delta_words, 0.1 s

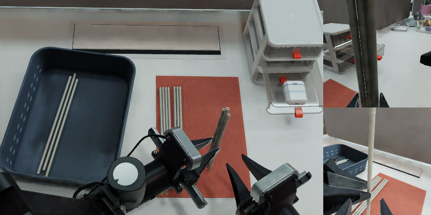R 166 684 271, -52 5 85, 85 -7 53, 27. L 123 717 320, 85 2 53, 53 -1 -85, 18. Camera 861, 4 87 49, 100 -5 0

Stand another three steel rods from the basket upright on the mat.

R left 2 up 6 away 7 tipaway 1 cw 1 tipleft 1 open 1 L right 1 up 4 tipaway 2 tipright 2 close 18
